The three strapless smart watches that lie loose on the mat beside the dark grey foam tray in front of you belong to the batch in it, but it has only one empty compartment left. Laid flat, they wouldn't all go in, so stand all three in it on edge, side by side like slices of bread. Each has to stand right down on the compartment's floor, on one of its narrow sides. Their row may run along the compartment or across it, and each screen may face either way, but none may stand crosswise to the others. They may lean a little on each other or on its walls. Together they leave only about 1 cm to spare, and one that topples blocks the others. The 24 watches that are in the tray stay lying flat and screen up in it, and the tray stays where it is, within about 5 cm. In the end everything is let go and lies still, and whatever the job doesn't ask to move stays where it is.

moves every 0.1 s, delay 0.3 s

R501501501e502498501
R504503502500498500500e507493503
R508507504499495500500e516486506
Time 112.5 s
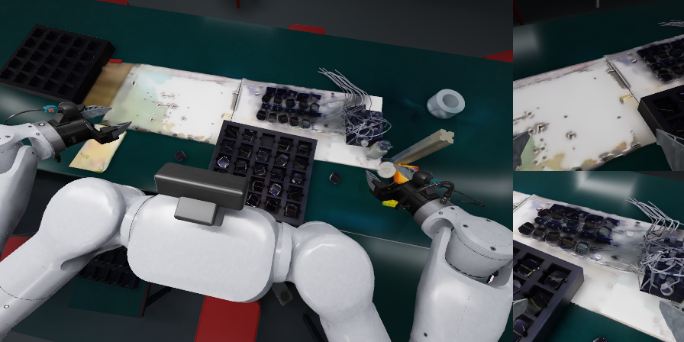C574 R586637290482559578598501521082e559605172 L397634328548555568583498444082e376595208

R512512506499493500500e523480510
R515516508499492500500e529475515
R516522510498491500500e534473522
R517528512497489500500e538473529
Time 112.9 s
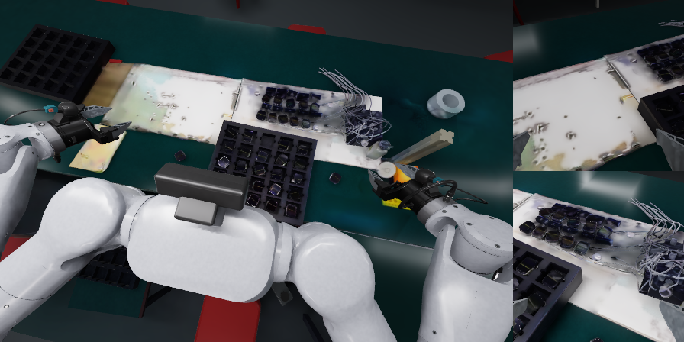C574 R589638291479559578597500526082e563602174 L397634328548555568583498444082e376595208

R516534513497488501500e540475537
R514540513497488501500e539479544
R511547512497487500500e537485549
R507553510497486500500e534493554
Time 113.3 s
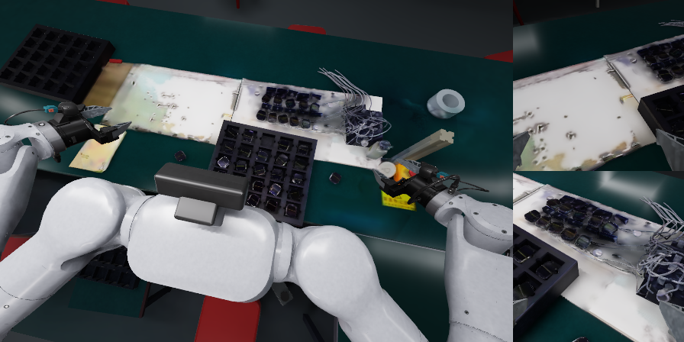C574 R596646296469559575592499538082e576592184 L397634328548555568583498444082e376595208

R502558507497486501500e530502556
R496561503497486501500e524511555
R491562499497486501500e518518552
R487561496498487501500e513524549
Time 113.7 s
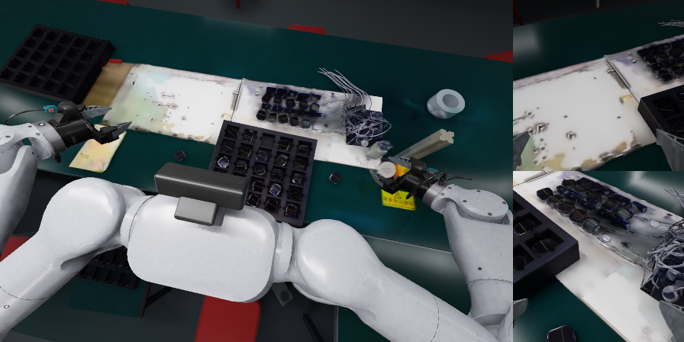C574 R601663301457559568584499555082e590587202 L397634328548555568583498444082e376595208

R484558492499488502500e507528543
R481553489499488502500e503530536
R481547488499489501500e500528529
R482538489500492501500e498525522
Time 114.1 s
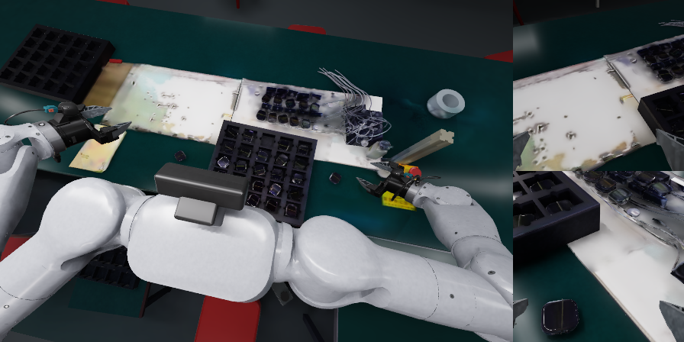C574 R599686301444559559572499569082e597594222 L397634328548555568583498444082e376595208

R485528489500494501500e497519515
R491517493500496501500e498512508
R496507497e499506504
R498502499
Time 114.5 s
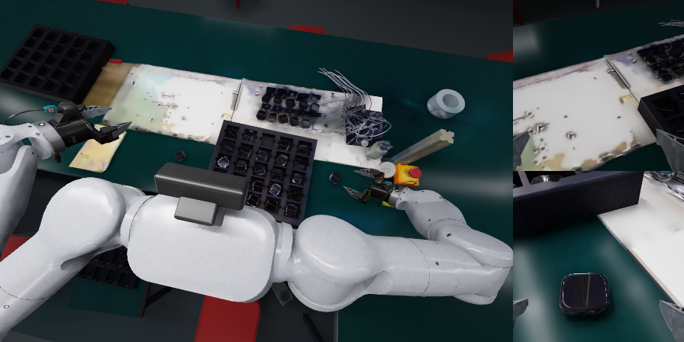C574 R592702297436558551562499578082e597604233 L397634328548555568583498444082e376595208

hold
hold
hold
R497504503500500500492
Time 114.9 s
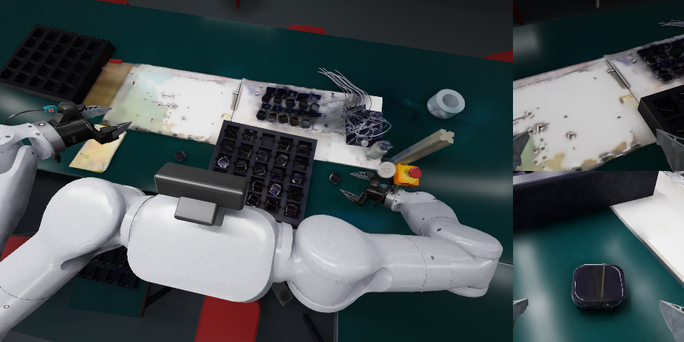C574 R591705295435557549560500580082e597607235 L397634328548555568583498444082e376595208

R495509505500499500492
R493512505500498500488
R493513504500498500491
R493512504499499500489
R493512504499500500493
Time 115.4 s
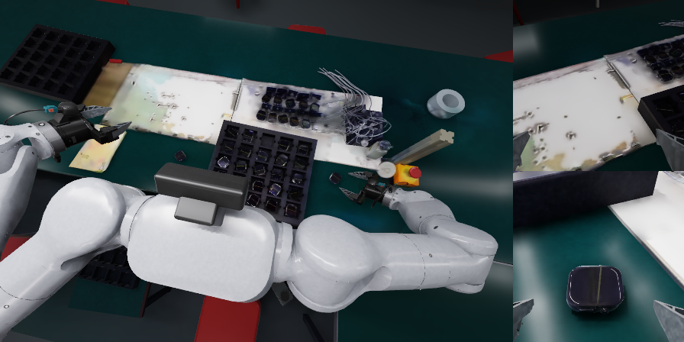C574 R590707297435557549560499580073e596608236 L397634328548555568583498444082e376595208

R494511502
R495510501
R497508501
R497506500
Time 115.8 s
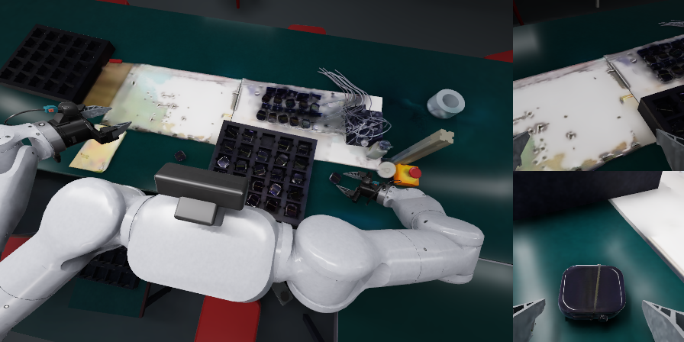C574 R587711299434557549559499581061e595611239 L397634328548555568583498444082e376595208

R498503499500500501460
R499502499500500501460
R500502499499500500460
R500501499499500500460
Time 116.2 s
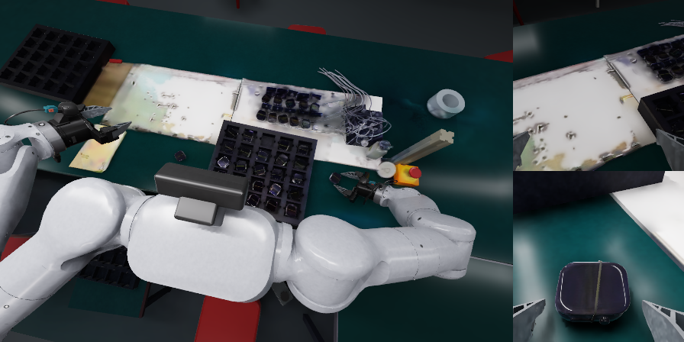C574 R586713300434557549559500581053e594613240 L397634328548555568583498444082e376595208

R500501499500500500460
R500501499500500500460
R500491499
R500481499
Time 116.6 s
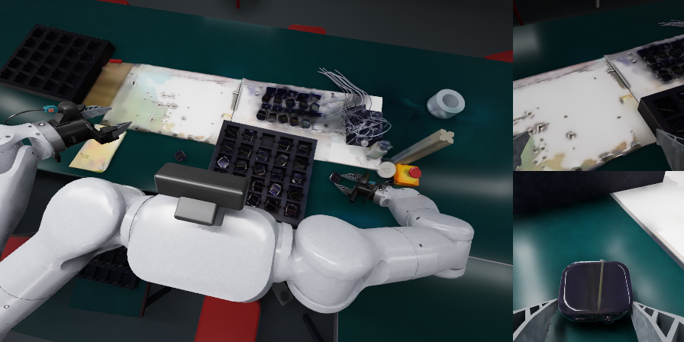C574 R586713300434557549559500581044e594614240 L397634328548555568583498444082e376595208

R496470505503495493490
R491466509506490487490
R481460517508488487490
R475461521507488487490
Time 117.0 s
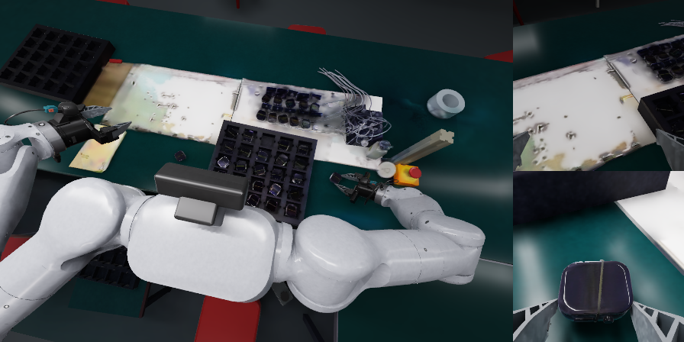C574 R585710299434559546557500582044e596609238 L397634328548555568583498444082e376595208

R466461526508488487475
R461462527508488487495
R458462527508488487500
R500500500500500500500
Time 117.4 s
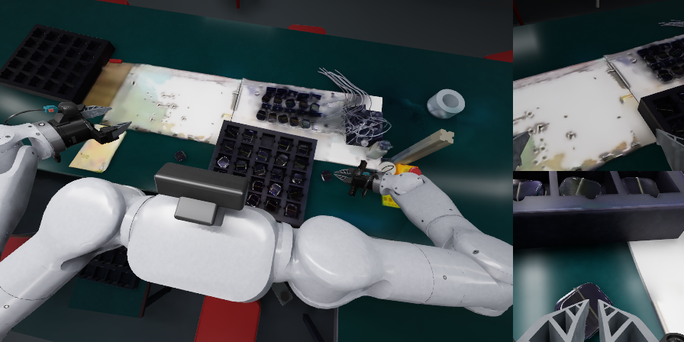C574 R576698304440569539540484590003e598598229 L397634328548555568583498444082e376595208

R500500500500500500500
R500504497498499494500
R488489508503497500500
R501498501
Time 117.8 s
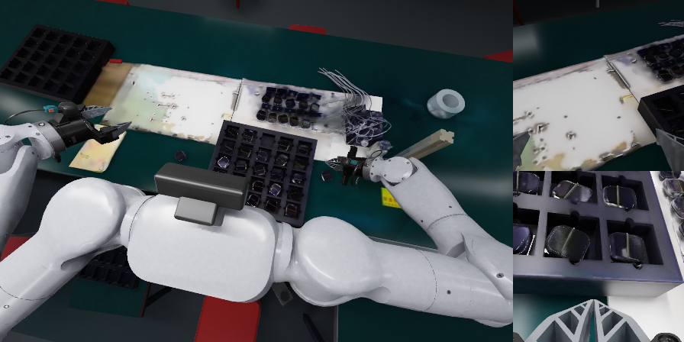C574 R568690310444574537529475592000e597595226 L397634328548555568583498444082e376595208

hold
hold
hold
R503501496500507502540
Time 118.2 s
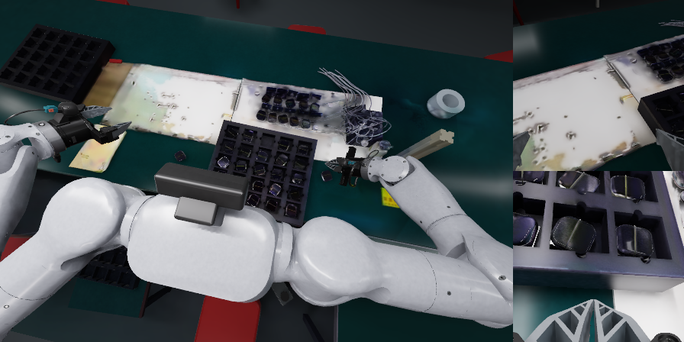C574 R566690310445575537527474593000e597595225 L397634328548555568583498444082e376595208

R507503491500514505540
R506505488499510504540
R506507488499510504540
R506506490501514506537
R505507488499510504522
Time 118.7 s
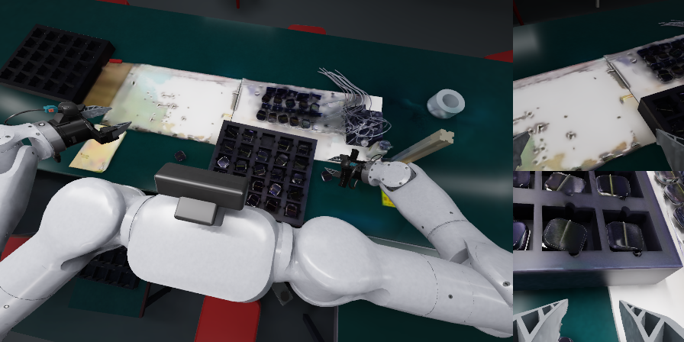C574 R568690309446572543538475589039e597594222 L397634328548555568583498444082e376595208

R505508488499510504507
R506507491500514505500
R505508489499510504500
R504508490499510504500
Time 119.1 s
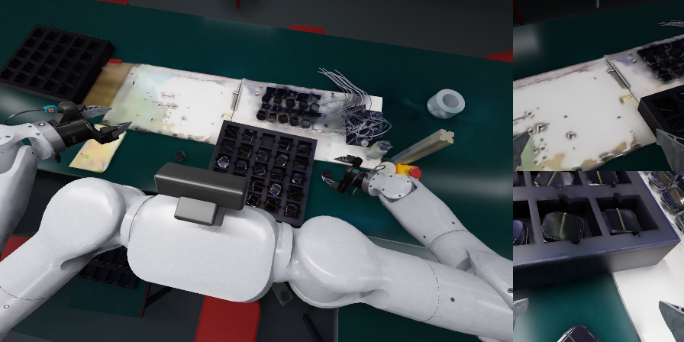C574 R570692306449568552553477581082e596592219 L397634328548555568583498444082e376595208

R506508490500514505500
R503508489499510504500
R503508490499509504500
R503507493500511504500
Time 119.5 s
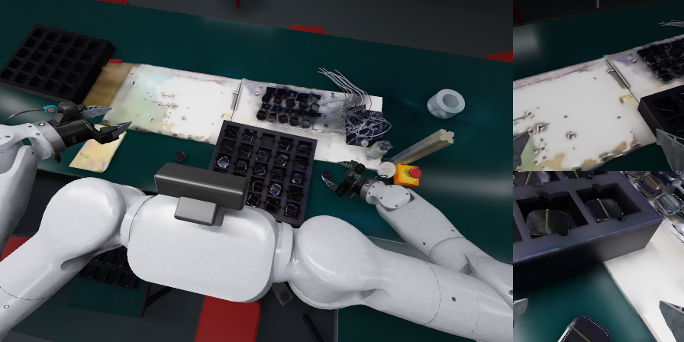C574 R573694304455565562568481570082e596591217 L397634328548555568583498444082e376595208

R502509490499511504500
R502508492499510504500
R502507492499509504500
R501507493500508504500
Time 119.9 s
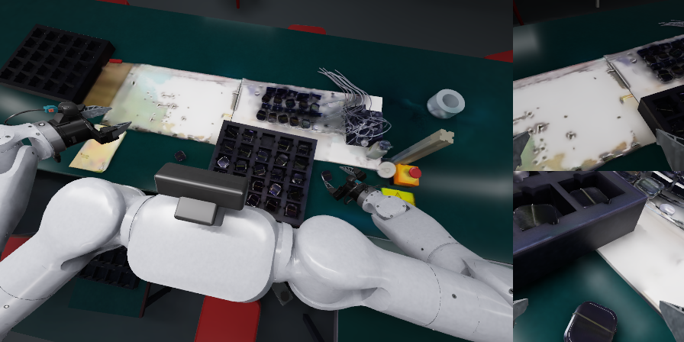C574 R574696301461562568580485559082e596591216 L397634328548555568583498444082e376595208

R500507494500507503500
R500505495499504502500
R499504496500504502500
R500504496500505502500
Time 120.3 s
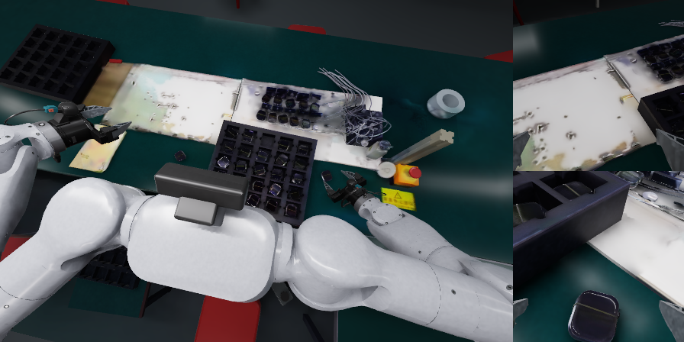C574 R576699299468560573587489547082e596591217 L397634328548555568583498444082e376595208

R499506495499506503500
R499505496500505503500
R499505496500504502500
R500505496499504502500
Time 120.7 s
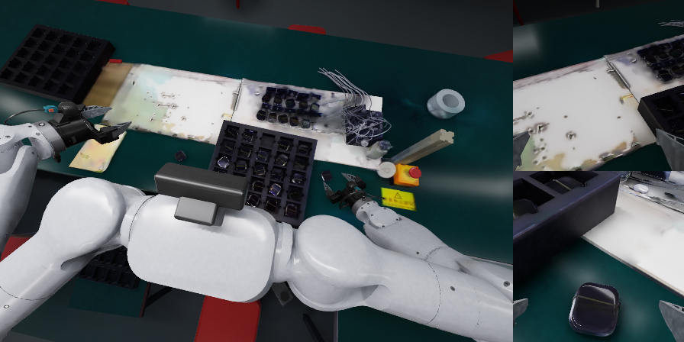C574 R576700298472559575591492541082e596591217 L397634328548555568583498444082e376595208

R500504497499504502500
R499504497500504502500
R499504497500504502500
R499505497499504502500
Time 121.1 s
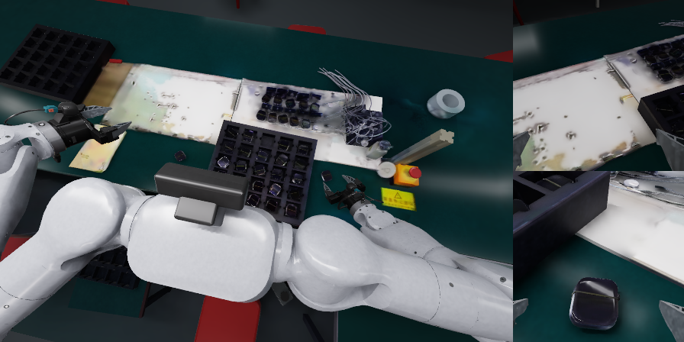C574 R577701298475558577594495535082e596592218 L397634328548555568583498444082e376595208

R499504497500504502500
R498504497500504502500
R499505497499505502500
R499504497500505502500
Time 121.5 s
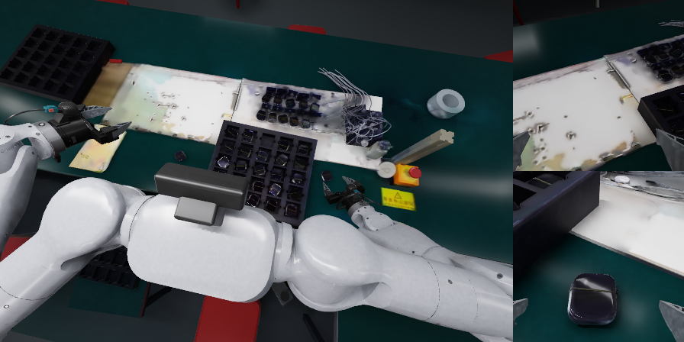C574 R577702297478557579596497529082e596593219 L397634328548555568583498444082e376595208

R498504497500503502500
R498504497
R499502498
R499501498
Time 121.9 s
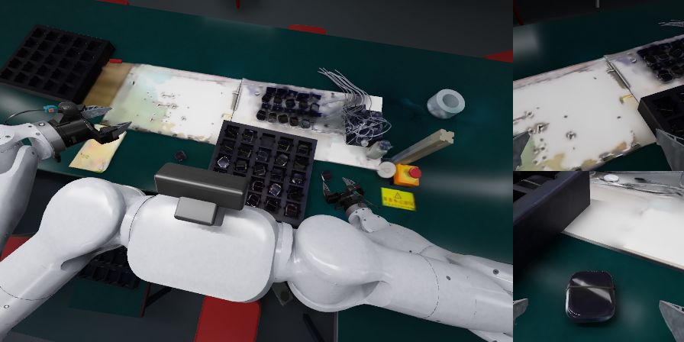C574 R577704297482557581597499522082e597594220 L397634328548555568583498444082e376595208

R499501498
R499501498
hold
hold
hold
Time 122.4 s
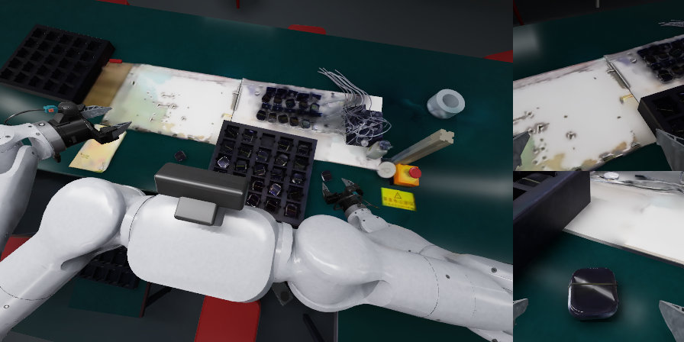C574 R577704296482557580598500522082e597594220 L397634328548555568583498444082e376595208

hold
R499505503500499500492
R498509506500498500492
R498512508500498500487
R498512508500498500491
R497512508500499500490
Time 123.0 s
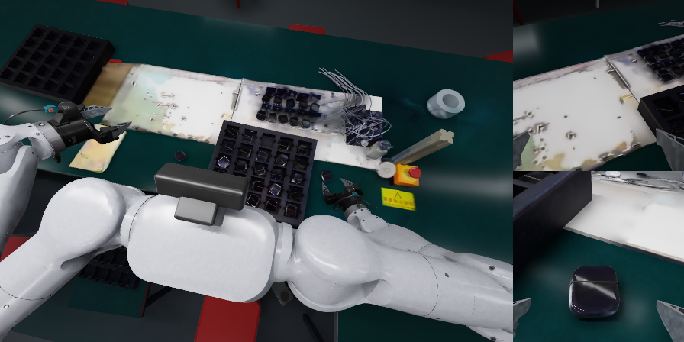C574 R577705297481557580597500523077e597595221 L397634328548555568583498444082e376595208

R497512508500499500494
R498511507
R499509506
R499507504
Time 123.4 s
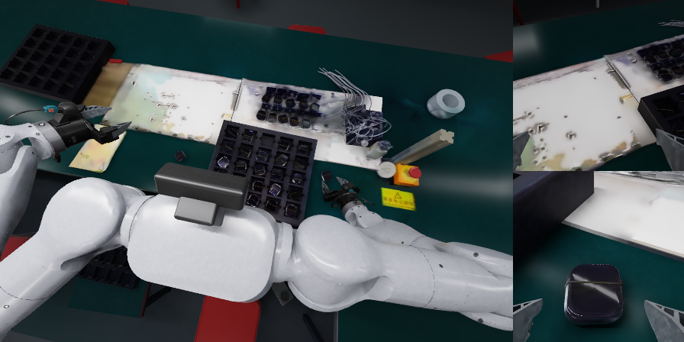C574 R576710300480557580597500525063e597599226 L397634328548555568583498444082e376595208

R499505502
R500503501500501500460
R501501501500501500460
R501500500500500500460
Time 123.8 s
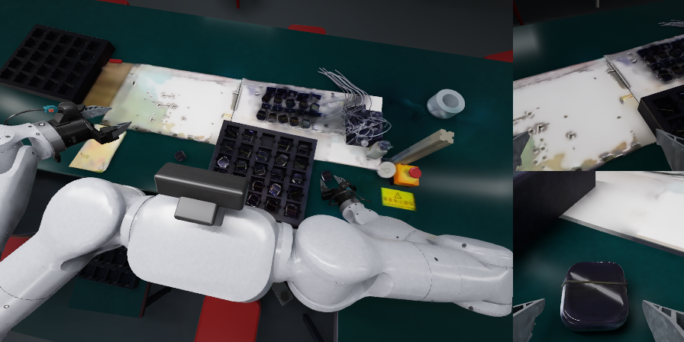C574 R575713302479557580597500525061e597602229 L397634328548555568583498444082e376595208

R501500500500500499460
R501500500500500499460
R501500500499500500460
R501490500
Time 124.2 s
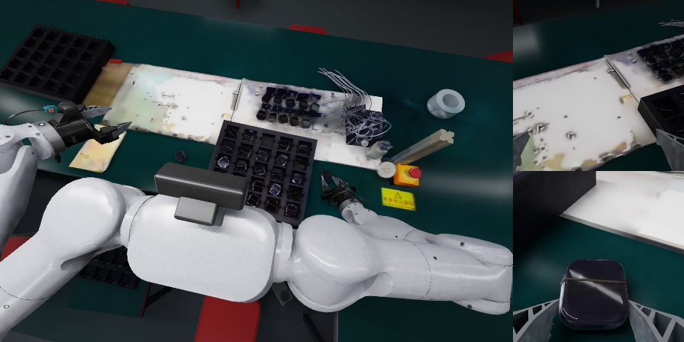C574 R575713302479557580597500525041e597602229 L397634328548555568583498444082e376595208

R501480501
R498469505501495494490
R494464507502489487490
R491457512502488486490
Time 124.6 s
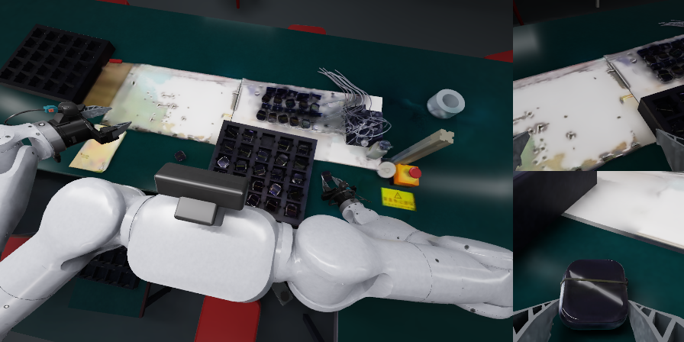C574 R575712301479558579597500525041e597600227 L397634328548555568583498444082e376595208

R487455515502488486490
R479452520503488486490
R473452523502487486490
R467454526502486486490
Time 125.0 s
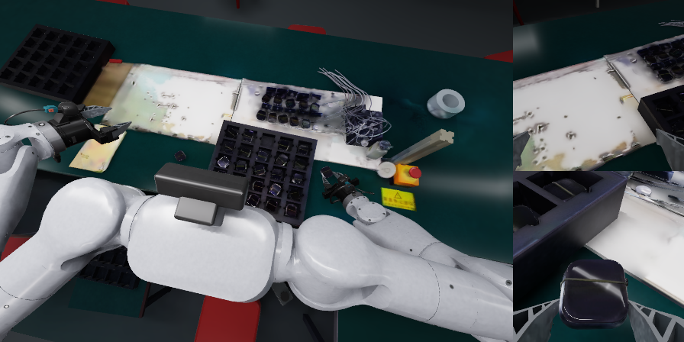C574 R571698303477562575590485541041e596592217 L397634328548555568583498444082e376595208

R465458528502487486490
R460462529502486486490
R457463530502485486490
R455463530502485487490
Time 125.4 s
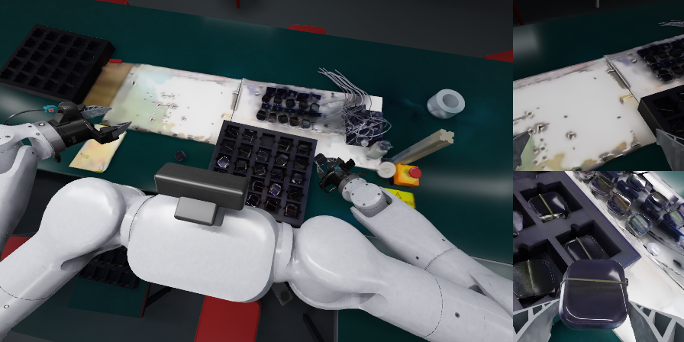C574 R559682311477567570575467557041e594587212 L397634328548555568583498444082e376595208

R455462531503485487490
R471476520503491493490
R487489509503496498490
R499498502
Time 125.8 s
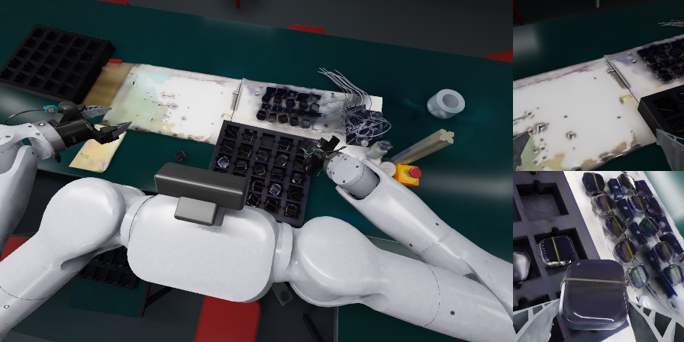C574 R544669322478572565554454570041e596591218 L397634328548555568583498444082e376595208

R500498501
R500498501
hold
hold
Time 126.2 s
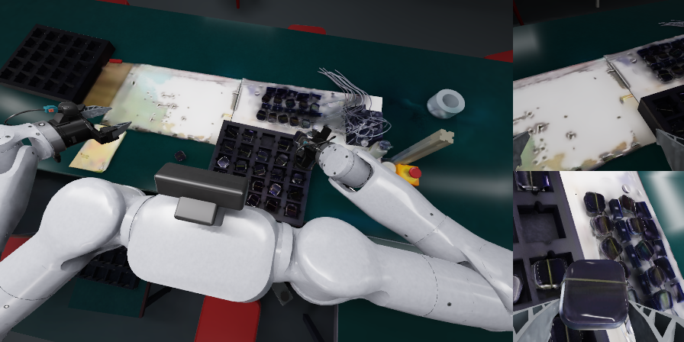C574 R539665325477572566548450572041e597593223 L397634328548555568583498444082e376595208

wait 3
R497501500500499500490e500501503
R487503501500494499490e501504509
R473506502499487498490e502508520
R462509503499481497490e502511531
R454511502500477494490e501512540
R450513500500472491490e498511549
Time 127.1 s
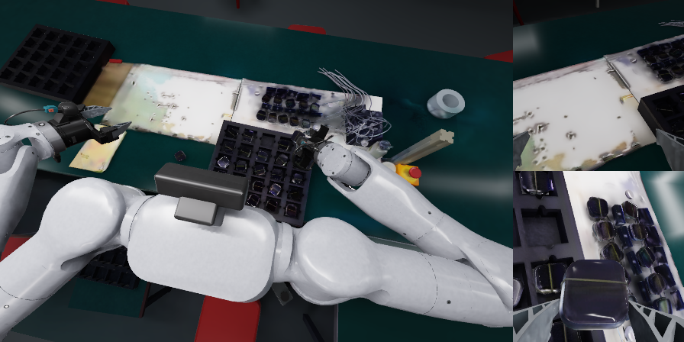C574 R535665326474572564543449575041e597594226 L397634328548555568583498444082e376595208

R448516498500469487490e494509556
R454518497501467483490e489505561
R460520496501466479490e484500563
R471520499503466475490e478494564
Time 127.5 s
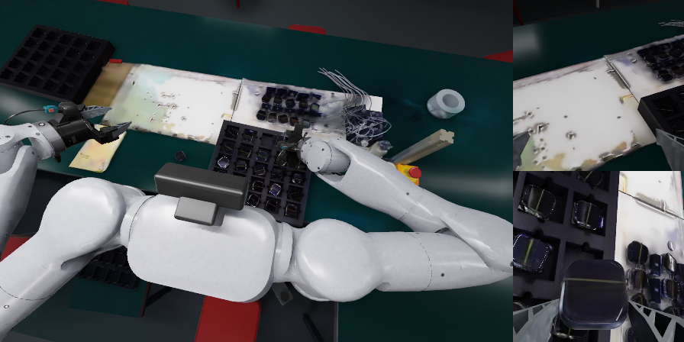C574 R518671325462577552507447584041e597598242 L397634328548555568583498444082e376595208

R480518504505467472490e472489562
R491514510508470469490e468484558
R499508517510473468490e464480552
R504501522510476469490e463478545
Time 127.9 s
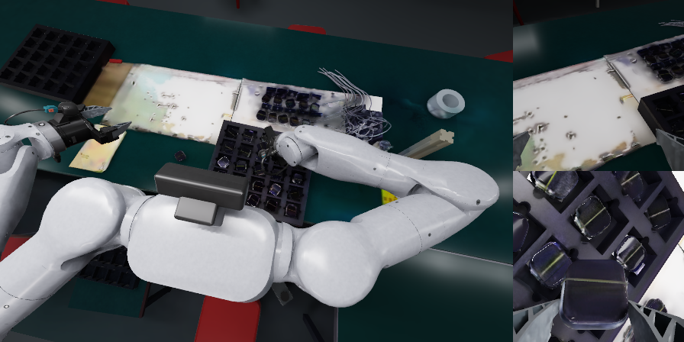C574 R506680324470588537451452573041e590597266 L397634328548555568583498444082e376595208

R507495527511479471490e463478537
R507490528512483474490e465480530
R505488525511487478490e470483523
R503488520509491484490e476487516
